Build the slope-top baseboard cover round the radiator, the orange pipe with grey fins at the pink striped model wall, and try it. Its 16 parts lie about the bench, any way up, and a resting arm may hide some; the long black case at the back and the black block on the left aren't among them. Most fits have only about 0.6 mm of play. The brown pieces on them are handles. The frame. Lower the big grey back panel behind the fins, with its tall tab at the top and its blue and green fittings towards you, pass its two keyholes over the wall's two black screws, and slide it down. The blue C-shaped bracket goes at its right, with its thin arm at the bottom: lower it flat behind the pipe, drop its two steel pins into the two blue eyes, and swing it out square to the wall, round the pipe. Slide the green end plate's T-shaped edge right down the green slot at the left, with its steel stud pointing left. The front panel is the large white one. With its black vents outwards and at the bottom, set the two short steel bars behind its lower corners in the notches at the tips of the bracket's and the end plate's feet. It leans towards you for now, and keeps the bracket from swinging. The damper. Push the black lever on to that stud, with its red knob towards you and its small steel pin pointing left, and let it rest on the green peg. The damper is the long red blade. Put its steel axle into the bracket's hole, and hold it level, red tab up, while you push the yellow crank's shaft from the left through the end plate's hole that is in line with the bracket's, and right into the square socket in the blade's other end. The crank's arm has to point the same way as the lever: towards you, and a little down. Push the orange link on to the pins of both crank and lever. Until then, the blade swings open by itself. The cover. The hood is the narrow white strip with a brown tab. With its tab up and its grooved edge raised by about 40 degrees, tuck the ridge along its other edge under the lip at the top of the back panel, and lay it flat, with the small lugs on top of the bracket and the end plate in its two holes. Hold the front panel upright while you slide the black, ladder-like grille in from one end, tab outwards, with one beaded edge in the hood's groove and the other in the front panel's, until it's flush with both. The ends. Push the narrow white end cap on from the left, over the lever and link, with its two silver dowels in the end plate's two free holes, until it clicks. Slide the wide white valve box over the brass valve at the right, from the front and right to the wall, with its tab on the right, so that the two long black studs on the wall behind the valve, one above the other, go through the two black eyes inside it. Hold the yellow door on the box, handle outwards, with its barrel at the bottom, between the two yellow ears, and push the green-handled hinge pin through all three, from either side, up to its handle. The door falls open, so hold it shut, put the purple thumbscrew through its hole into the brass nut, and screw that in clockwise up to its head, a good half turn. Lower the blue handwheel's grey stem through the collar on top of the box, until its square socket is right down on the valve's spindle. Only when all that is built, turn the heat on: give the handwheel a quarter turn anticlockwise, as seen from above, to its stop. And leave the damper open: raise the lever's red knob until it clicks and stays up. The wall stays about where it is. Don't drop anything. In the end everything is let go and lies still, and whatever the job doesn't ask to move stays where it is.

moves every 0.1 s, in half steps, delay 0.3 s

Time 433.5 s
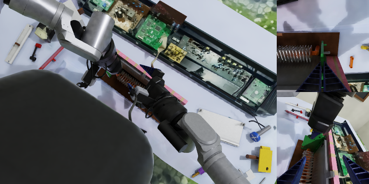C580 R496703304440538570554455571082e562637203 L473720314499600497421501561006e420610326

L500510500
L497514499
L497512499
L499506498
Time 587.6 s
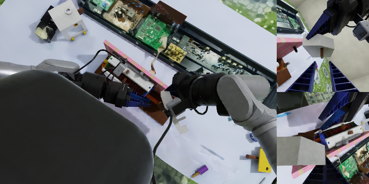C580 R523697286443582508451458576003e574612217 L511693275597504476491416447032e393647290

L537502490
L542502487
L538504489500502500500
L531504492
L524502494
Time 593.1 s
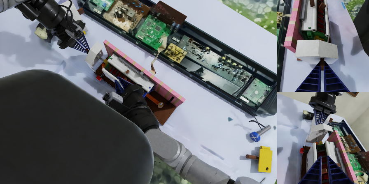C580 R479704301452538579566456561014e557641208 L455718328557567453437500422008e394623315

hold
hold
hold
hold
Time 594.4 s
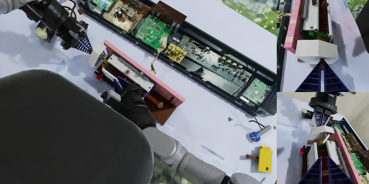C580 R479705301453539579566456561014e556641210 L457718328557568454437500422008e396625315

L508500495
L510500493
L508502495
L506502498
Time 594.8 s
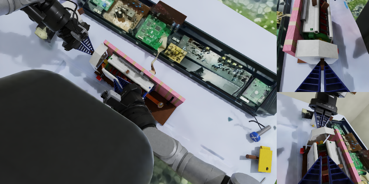C580 R479705301453539579566456561014e556641210 L458718327557568454437500422008e396625315

L508500497
L508500495
L510502493
L507502496
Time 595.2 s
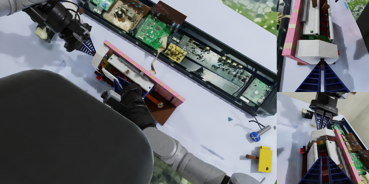C580 R479705301453539579566456561014e556641210 L460719326557568454437500422008e396625315

L503500498
hold
hold
hold
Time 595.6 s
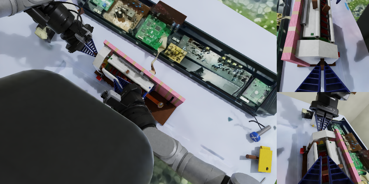C580 R479705301453539579566456561014e556641210 L461719325557568454437500422008e396625315

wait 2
L502500499
L505500497
L507500496
L505500497
L505500497
L506500494
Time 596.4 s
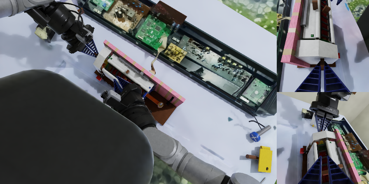C580 R479705301453539579566456561014e556641210 L462719325557568454437500422008e396625315

L506498494
L506498494
L508498495
L508498495
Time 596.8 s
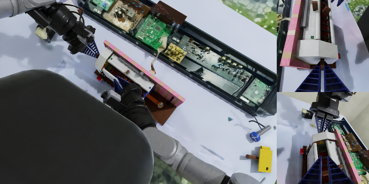C580 R479705301453539579566456561014e556641210 L463719324557568454437500422008e396625315

L508498495
L510498493
L510498493
L509498492
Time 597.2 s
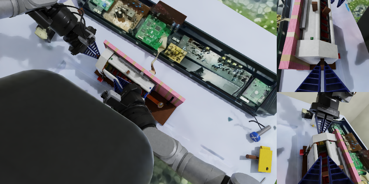C580 R479705301453539579566456561014e556641210 L464719323557568454437500422008e396625315

L509498492
L509498492
L509498492
L511498491
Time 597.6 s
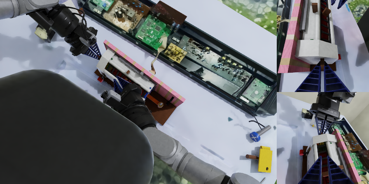C580 R479705301453539579566456561014e556641210 L465719323557568454437500422008e396625315

L508498495
L507498496
L505498497
L505498497
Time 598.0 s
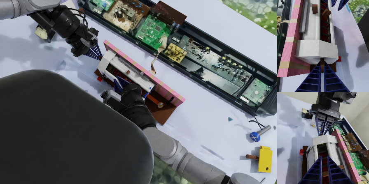C580 R479705301453539579566456561014e556641210 L466719322557568454437500422008e396625315

L505498497
L505498497
L505498497
L505498497
L503498498
L503498498
L503500498
L502500499
L500500500
L498500501
hold
L497500502
L495500503
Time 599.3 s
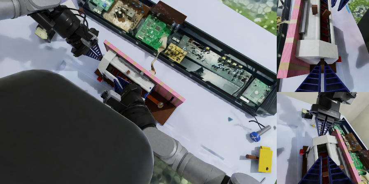C580 R479705301453539579566456561014e556641210 L466719322557568454437500422008e396625315

L495500503
L495500503
L497500502
L497500502
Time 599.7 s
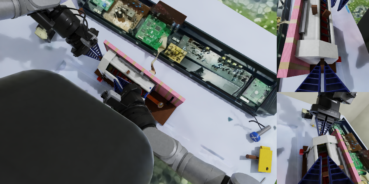C580 R479705301453539579566456561014e556641210 L466719322557568454437500422008e396625315

L497500502
L497500502
L497500502
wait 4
L498500501501500502516
L498500501501500502516
L501502502500500500512
hold
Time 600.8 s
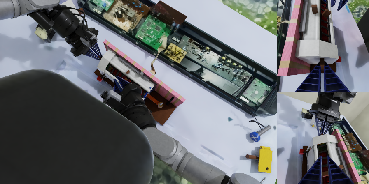C580 R479705301453539579566456561014e556641210 L465719322557568454437500422010e396625315

hold
hold
hold
hold
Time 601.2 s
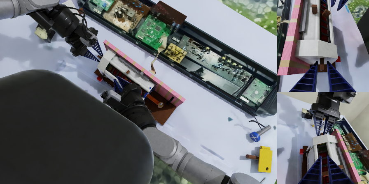C580 R479705301453539579566456561014e556641210 L465719322557568454437500422022e395624315

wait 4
L483482511
L466462525
L454458535502492499500
L454462535501486497500
L431488533499462491505
L415504538497440485505
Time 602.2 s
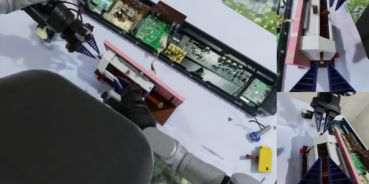C580 R479705301453539579566456561014e556641210 L460713327559568455439500421022e391621314

L396520532497432488500
L403516534498432487500
L402516533497432485500
L403516537497432485500
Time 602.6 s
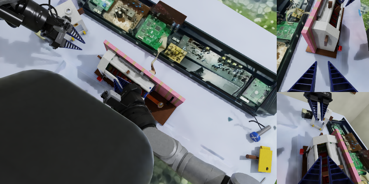C580 R479705301453539579566456561014e556641210 L444712335577561481473504404027e377619306

L398516538497432485500
L399514539497432485500
L445526543498446489500
L490536547500464493500
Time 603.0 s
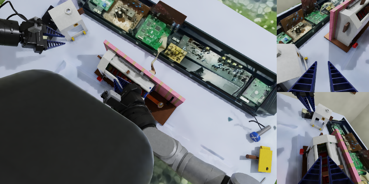C580 R479705301453539579566456561014e556641210 L425715343583551521523503403027e367623292

L509518532501482494500
L500504512
L498498504
hold
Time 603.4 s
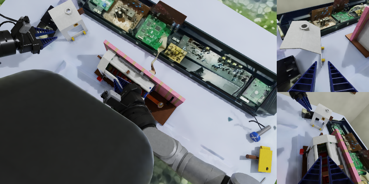C580 R479705301453539579566456561014e556641210 L419721351577547544549500413027e367630284

hold
L513504508
L527512516
L531516515
L526516514
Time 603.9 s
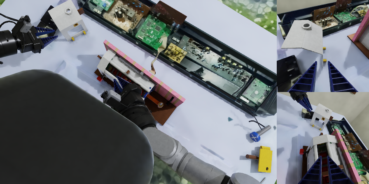C580 R479705301453539579566456561014e556641210 L419721352577547544550500413027e369631284

L519512511
L514510507
L508508505
L507504503
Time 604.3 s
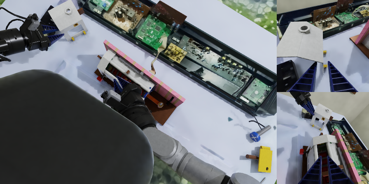C580 R479705301453539579566456561014e556641210 L425723355577546544550500413027e372634286

L503502501500500500474
L502502499500500500474
L501500497500500500487
L500500500
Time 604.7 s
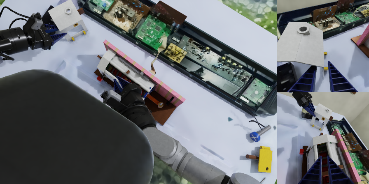C580 R479705301453539579566456561014e556641210 L426724356577546544550500413014e374635287

hold
hold
hold
hold
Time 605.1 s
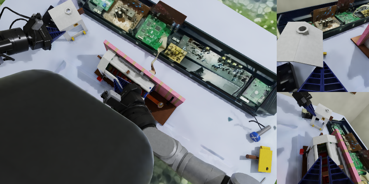C580 R479705301453539579566456561014e556641210 L426725356577546545550501413003e372634287

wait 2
L499482498
L499464498
L503444498
L507434493
L508426487
L506424484
L507452488
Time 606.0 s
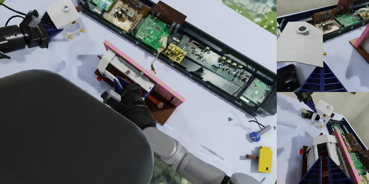C580 R479705301453539579566456561014e556641210 L426716355576547545550501414003e366627285

L505484497
L501496502
L501496502
L501496502
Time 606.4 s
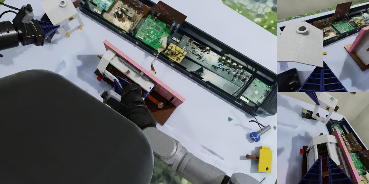C580 R479705301453539579566456561014e556641210 L427706353577547544550500413003e360619283

L502496503
L501496504
L502496503
L501496502
L501496502
L502496503
L502496503
L502496503
L501496502
L501496502
L501496502
L501496502
L499498503
L499498503
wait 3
L544486483523522502498
L585474466544542505498
L604466458549548502498
L601466461549546502498
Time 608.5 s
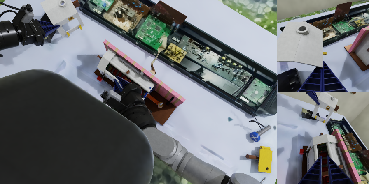C580 R479705301453539579566456561014e556641210 L429705352579545542544508411003e361620283

R534466519511492483515 L601468461550546503498
R567432537521486470515 L601468458550548503498
R582412549525484465509 L602468455548548504498
R573414543523482466500 L602468455548548504498
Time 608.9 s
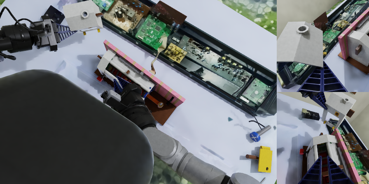C580 R482703302453539579562451561021e559638211 L450699343590535527510543410003e364625284

R573414543524482463500 L602468455550550503498
R575416542524484463500 L600470456551550505498
R541448526514490481500 L559480476528528503498
R507482507504496495500 L519492492506506498498
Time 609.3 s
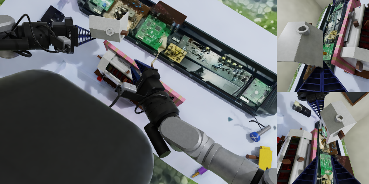C580 R500686312454538580538427556029e569624215 L471693334594532506479573435003e368627289

R494500499 L499504498
Re499506496
hold
hold
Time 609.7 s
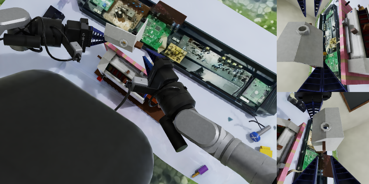C580 R505679315454537581528420553029e573616216 L479691331594533498471580447003e372628294

hold
R496500498
hold
hold
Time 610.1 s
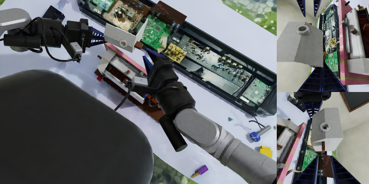C580 R505679315454537581528420553029e572617216 L479691331594533498471580447003e371628293

R489506512
R479514526
R480514532
R485514531
R489512526
R491510520e486516511
R496506512e491512504
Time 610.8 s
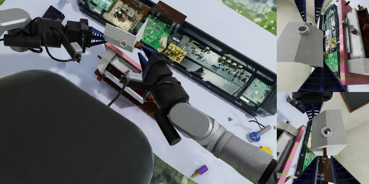C580 R500682321453537580529421553029e570620220 L479691331594533498471580447003e372628293

R498504508
R501502504503502501470
R501502502503502501470
R503502501500500500484e501496504
